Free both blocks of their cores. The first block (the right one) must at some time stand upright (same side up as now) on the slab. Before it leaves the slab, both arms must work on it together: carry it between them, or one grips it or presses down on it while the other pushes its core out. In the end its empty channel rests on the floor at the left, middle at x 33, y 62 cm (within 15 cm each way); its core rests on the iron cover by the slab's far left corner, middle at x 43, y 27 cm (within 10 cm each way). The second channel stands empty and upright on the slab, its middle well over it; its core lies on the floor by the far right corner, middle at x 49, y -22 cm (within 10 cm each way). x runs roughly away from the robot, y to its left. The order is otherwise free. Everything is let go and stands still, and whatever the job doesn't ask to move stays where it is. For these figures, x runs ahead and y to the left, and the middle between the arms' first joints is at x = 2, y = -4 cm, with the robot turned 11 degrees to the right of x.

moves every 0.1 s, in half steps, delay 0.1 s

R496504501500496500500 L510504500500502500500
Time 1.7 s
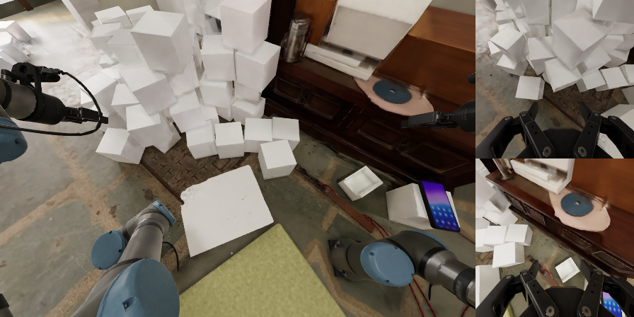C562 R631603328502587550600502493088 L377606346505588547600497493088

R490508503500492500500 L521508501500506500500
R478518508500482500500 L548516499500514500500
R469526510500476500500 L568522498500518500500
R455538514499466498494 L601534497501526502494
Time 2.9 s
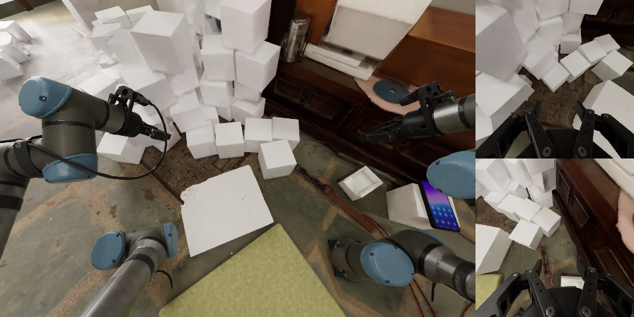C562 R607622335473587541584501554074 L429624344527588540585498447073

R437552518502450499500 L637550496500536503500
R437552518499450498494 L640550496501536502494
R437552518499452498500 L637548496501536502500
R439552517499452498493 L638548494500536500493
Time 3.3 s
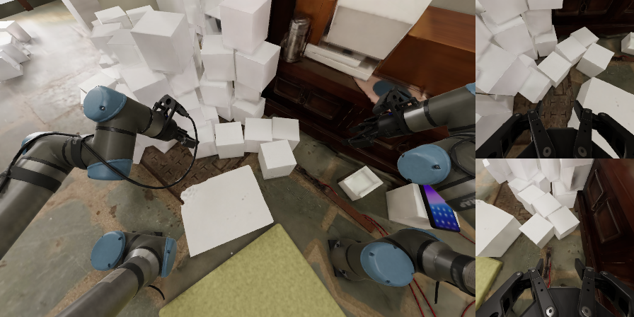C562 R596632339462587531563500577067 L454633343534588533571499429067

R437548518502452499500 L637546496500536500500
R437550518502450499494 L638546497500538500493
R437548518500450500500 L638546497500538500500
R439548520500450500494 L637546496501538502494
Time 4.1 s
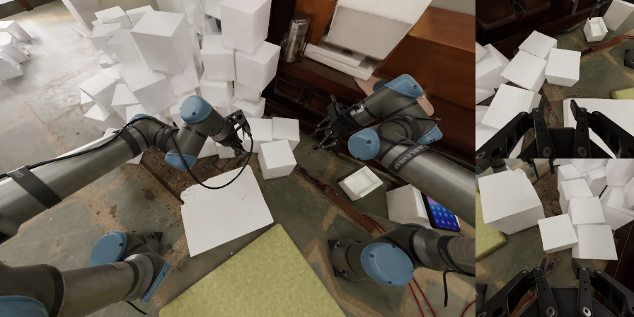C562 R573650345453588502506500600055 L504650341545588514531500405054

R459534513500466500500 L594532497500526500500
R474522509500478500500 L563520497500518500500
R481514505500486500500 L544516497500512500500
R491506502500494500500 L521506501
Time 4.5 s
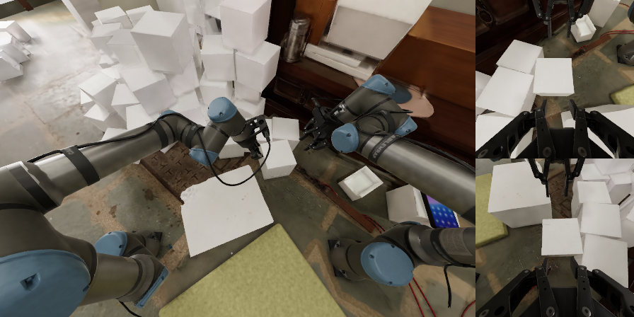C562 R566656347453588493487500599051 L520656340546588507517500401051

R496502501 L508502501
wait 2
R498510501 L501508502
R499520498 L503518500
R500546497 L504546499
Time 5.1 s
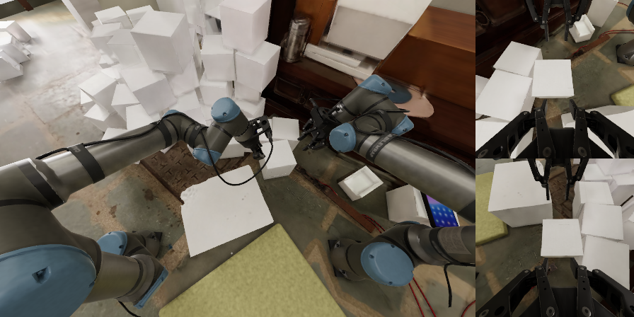C562 R566657347453588493485500599051 L522657341546588507515500401051

R501564494 L505564496
R501578494 L506578495
R498578494 L506578495
R496570495 L507570496
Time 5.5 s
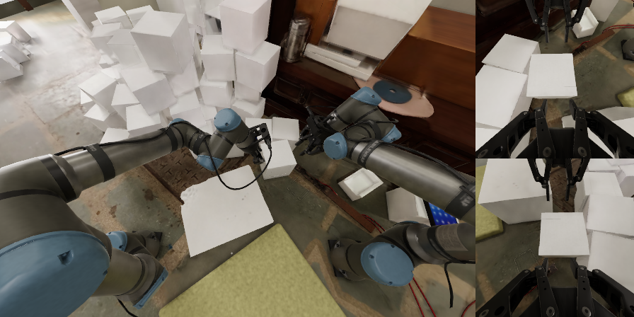C562 R566668347453588493485500599051 L522668340546588507515500401051

R495562497 L507562499
R495550497 L508550501
R493546495 L508548501
R495532497 L506534501
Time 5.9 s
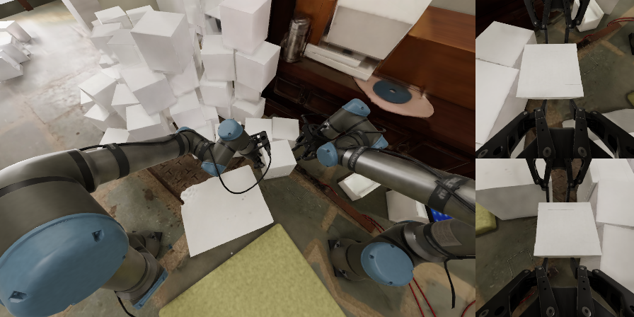C562 R564679346453588493485500599051 L524679340546588507515500401051

R496524498 L504524499
R494512499 L506512501
R493508498 L508506501
R493502498 L507502502
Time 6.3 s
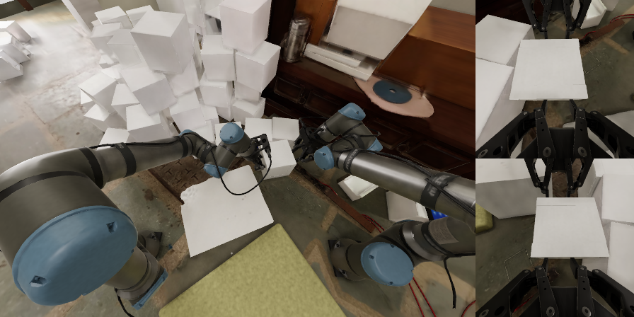C562 R563683346453588493485500599051 L525683340546588507515500401051

R496502498 L506500501
R496500498 L504498499
R496500498 L504498499
R496500498 L504498499
R496500498 L504498499
R496500498 L504498499
R496500498 L504498499
R496496495 L505494496
R496494493 L503492495
R493480488 L502476490
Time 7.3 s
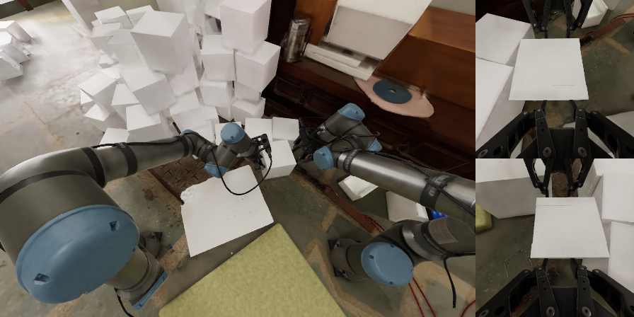C562 R563683346454588493485500599051 L525683340546589507515500401051

R491466486 L500464487
R487440482 L496438483
R486422480 L493420482
R482400478 L489398481
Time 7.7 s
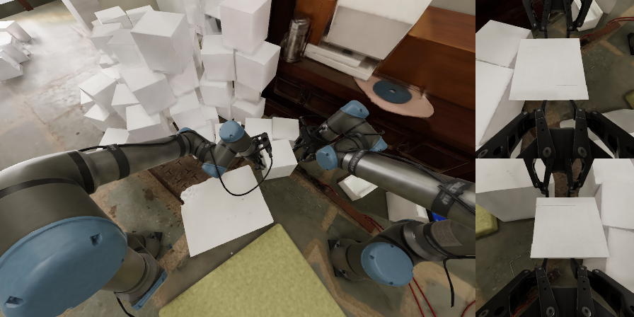C562 R562676343454588492485501599051 L524676337546589507515499401051

R479392478 L486390480
R476386478 L483384480
R476386478 L482384478
R469398469501502502500 L475396474502504499500
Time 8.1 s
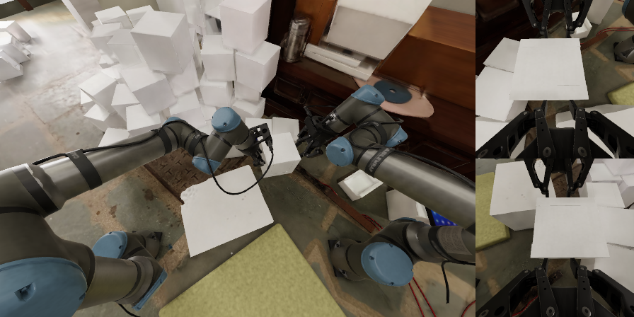C562 R559657339454588492485501599051 L521657334546589507515499401051

R461410459501504502500 L466408468502506499500
R446436444500510500500 L450434458500510497500
R438450435500514500500 L440448453500512497500
R422476419500518500500 L426474442500518497500
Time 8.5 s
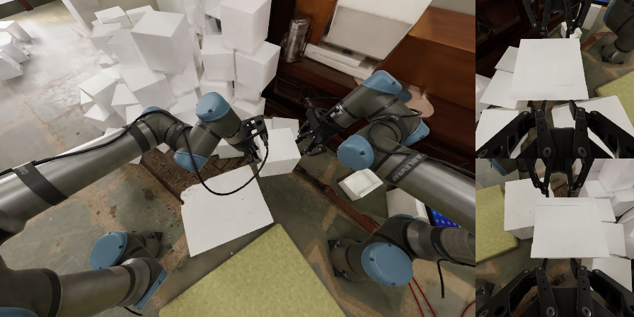C562 R552642332454588495489500599051 L513642327546589505511500401051

R416488411501518502500 L419486437502520499500
R408498405501520502500 L414496434500522500500
R409496404501522502500 L415496435500522500500
R409496406498522501500 L416496437499522498500
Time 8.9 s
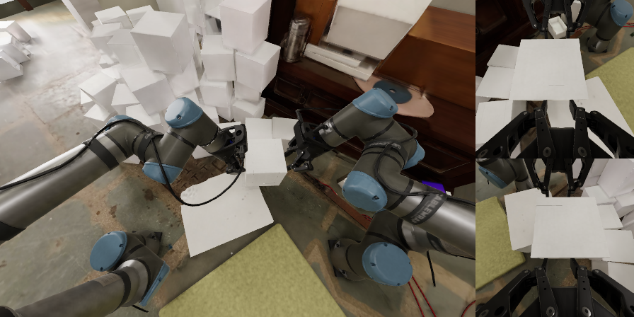C562 R537640316453588501502500600051 L498640316546589499499500400051

R412496409498520501500 L419496437500522497500
R425496422498516501500 L431496445500518497500
R438498435501514502500 L443498454502514499500
R457498458501510502500 L464498470500510500500
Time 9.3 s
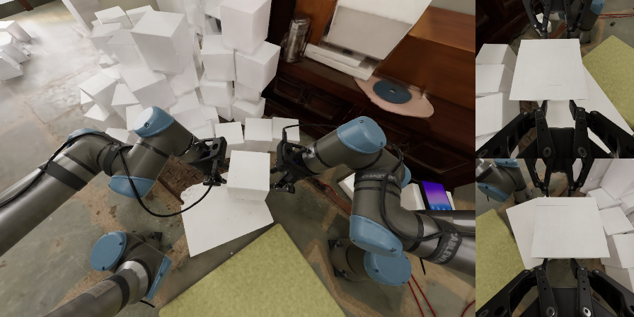C562 R522640300454588506514500599051 L484640305547588494486500401051

R470500470500506500500 L475498479500506500500
R487498487 L491498492
R493498495 L496498495
hold
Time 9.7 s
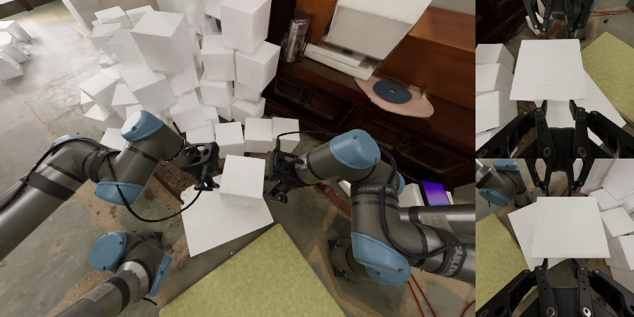C562 R517640295454588508517500598051 L479639302546588492483500401051

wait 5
R492498494 L498500494
R485498489501502502500 L492500491500502500500
R471498475 L478500479500504500500
R461500465501506502500 L467500470499506498500
R445500449498506501500 L453502456499508498500
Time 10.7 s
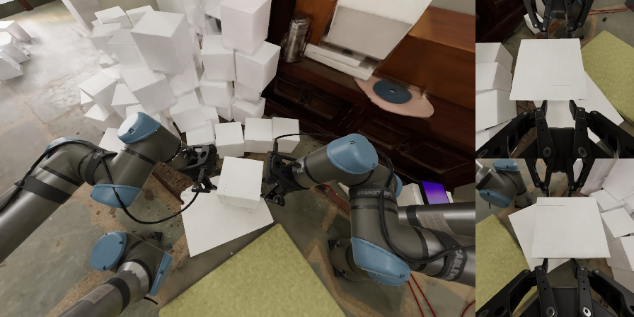C562 R514640292454588509518500598051 L476640300546589491482500402051

R436502442500508500500 L442502449499508498500
R427502434500508500500 L434502443502508499500
R425500432501510502500 L433504441502508499500
R424500431500510503500 L432504440500510500500
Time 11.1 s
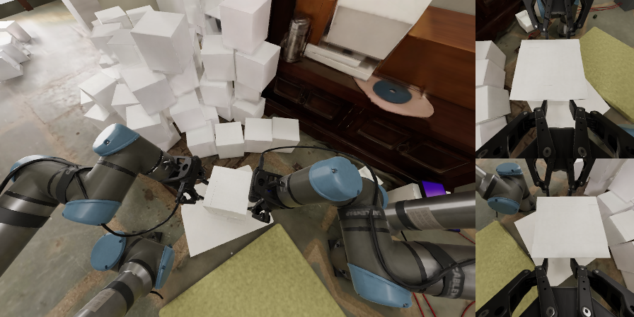C562 R503641281455589511523500597051 L465640291545588489477500403051

R424500431500510503500 L432504440499510498500
R429504437500508500500 L437506446499508498500
R436506442500508500500 L443510451500508500500
R451510457 L457512463
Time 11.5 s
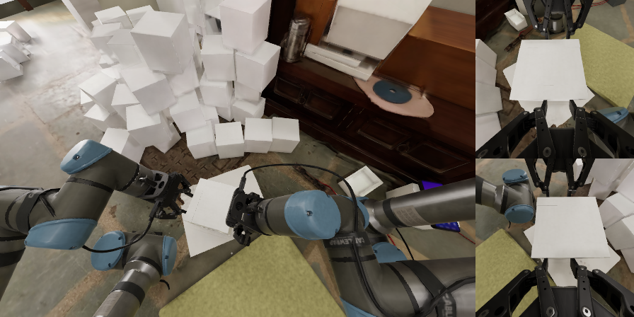C562 R490641269455589513529500596051 L453641280545588486471500404051

R461512465501504502500 L466514468500504500500
R477514482 L482516484
R485514489 L490518491
R495510497 L499514498
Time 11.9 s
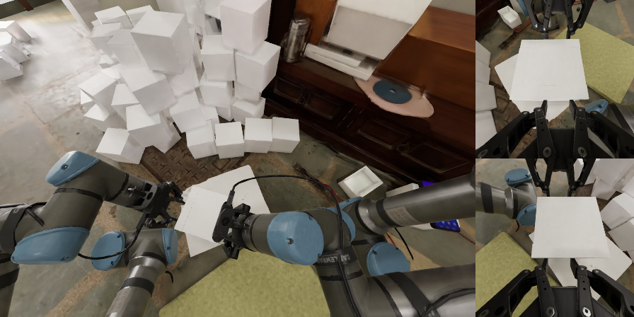C562 R484644263456588515531500595051 L447644275544588485469500405051

R497508500 L502508499
L502502499
hold
hold
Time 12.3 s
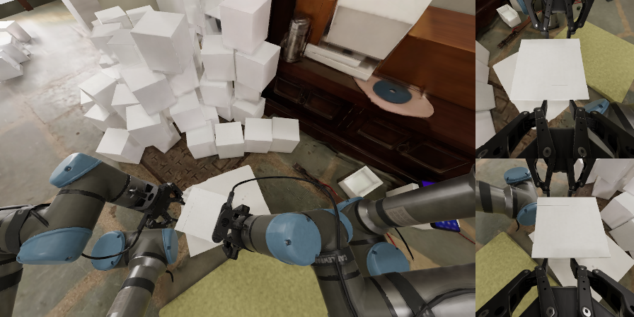C562 R483645263456588515531500595051 L447645275544589485469500405051

hold
hold
R502498499 L498500501
R506496498 L494498502
R515480496 L488482505
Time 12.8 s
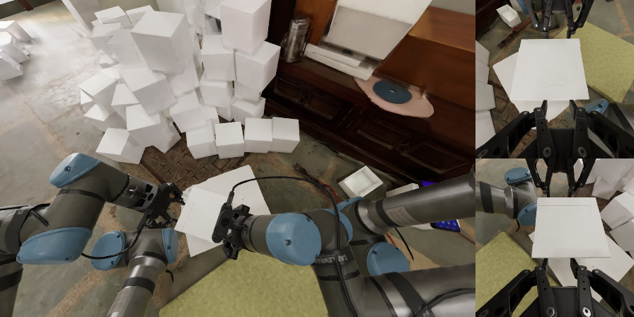C562 R483645263455588514531500595051 L447645275544588485469500405051

R522468495 L481466505
R523440496 L480438507
R520422499 L481424505
R519422523497498497500 L492420499501494504500
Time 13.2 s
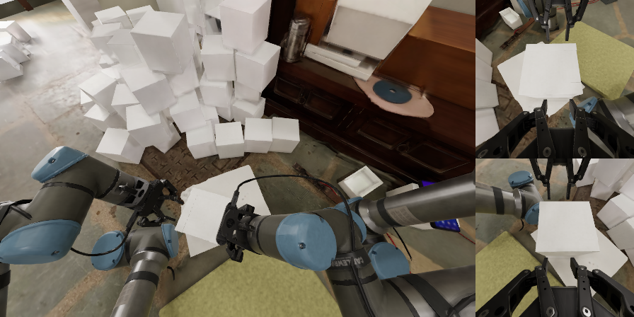C562 R487638262456588515531500595051 L444638276545588485469500405051

R521436545496496493500 L499434493501488507500
R525464580496490485500 L513456484500476513500
R528484599496488483500 L519474482501470517500
R530504621496486480500 L526490475501464520500
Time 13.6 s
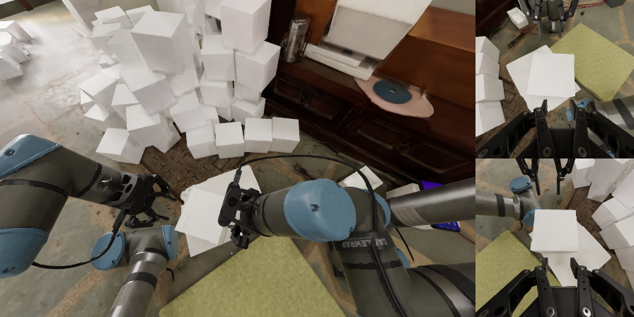C562 R491628272460591511527500596051 L444627275541591490479499402051

R531508625496486480500 L528494471499464521500
R529510629496486480500 L530498470499464521506
R529512629496486480500 L529498473501464523506
R522518627497486481500 L529496473501462520508
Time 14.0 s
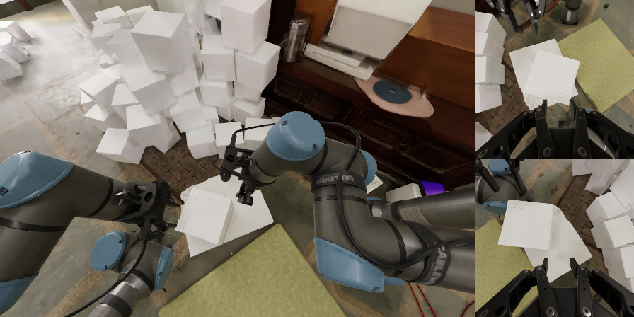C562 R496629294472596506518500598051 L449626270529596498502498400054

R518524628496486483500 L531494472501458517500
R508534626497486487500 L536494468502452512500
R503540625500488490500 L539494465502448509500
R499546623501488492500 L542494463501440502500
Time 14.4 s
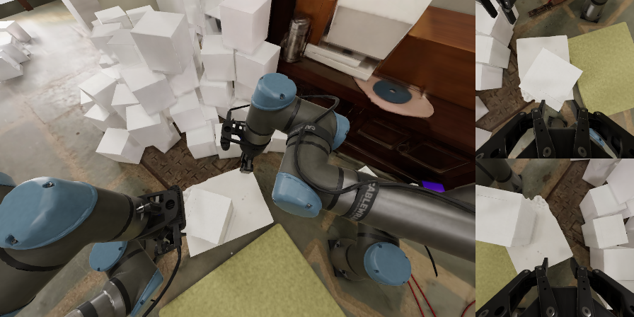C562 R499634318481598502509500600051 L455625264519598506529500404059

R495546626499490493500 L543494461503436497500
R495548626499490493500 L545494460503434495500
R496548623499490493500 L545492460505434496500
R496548623501488492500 L545492460505434496500
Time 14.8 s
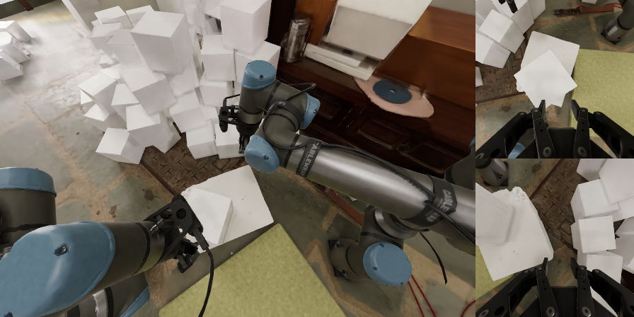C562 R498642340486599500502500600051 L463624257516598514565501424059

R497548625501488492500 L545492460505434496500
R497548625501488492500 L542494465503442495500
R497548625499490493500 L537494469503448495500
R498544613499490493500 L525496477503464497500
